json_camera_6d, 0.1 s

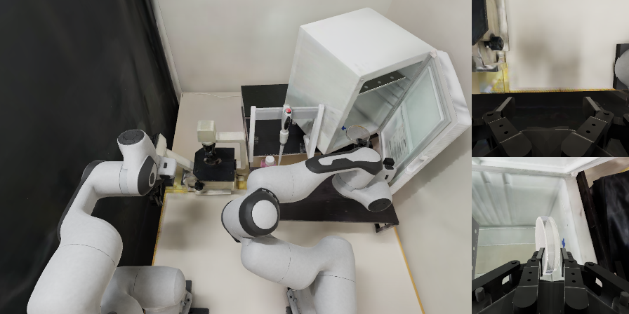R 506 -51 1053, 17 -62 76, -2 77 63, 20. L -276 135 957, 2 58 81, -1 82 -58, 85. Camera 1177, -3 -55 -83
{"right": {"position": [0.506, -0.051, 1.053], "rotation": [0.986, 0.123, -0.114, -0.023, 0.773, 0.634], "gripper": 0.020}, "left": {"position": [-0.276, 0.135, 0.957], "rotation": [1.000, -0.002, -0.022, -0.011, 0.815, -0.579], "gripper": 0.085}}

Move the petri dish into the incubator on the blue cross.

{"right": {"position": [0.503, -0.064, 1.066], "rotation": [0.987, 0.113, -0.110, -0.021, 0.783, 0.622], "gripper": 0.010}, "left": {"position": [-0.276, 0.135, 0.957], "rotation": [1.000, -0.003, -0.022, -0.011, 0.815, -0.579], "gripper": 0.085}}
